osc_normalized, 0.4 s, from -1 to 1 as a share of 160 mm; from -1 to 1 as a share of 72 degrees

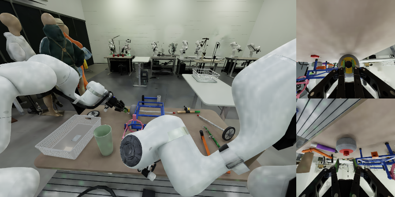R 275 -102 108, 61 -36 -70, 51 86 0, 50. L 648 193 49, -1 -76 -65, 100 0 -1, 23. Camera -102 -27 571, 88 4 -47, 6 -100 1

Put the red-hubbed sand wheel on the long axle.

[0.121, -0.069, -0.135, -0.001, 0.000, -0.001, -0.19, 0.000, 0.000, 0.000, 0.000, 0.000, 0.000, 1.00]
